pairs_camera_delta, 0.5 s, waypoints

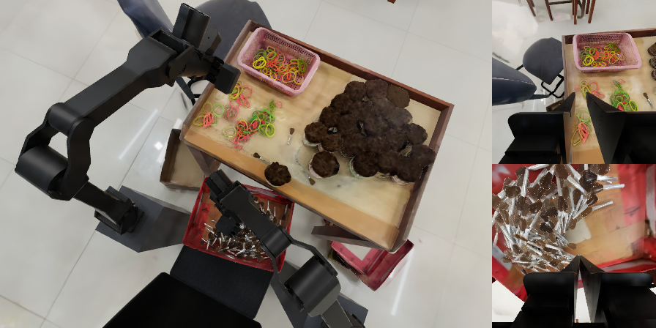R -18 144 855, 2 22 98, -81 -57 14, 0. L -82 -256 696, 32 -29 90, 84 53 -13, 17. Camera 921, 1 -24 -97

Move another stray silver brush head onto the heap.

R: position x=+18 y=-39 z=+22 rotation rx=+0.0 ry=+0.3 rz=-5.4 grip=+1 | L: position x=+0 y=+0 z=+0 rotation rx=+0.0 ry=-0.1 rz=+0.0 grip=+1
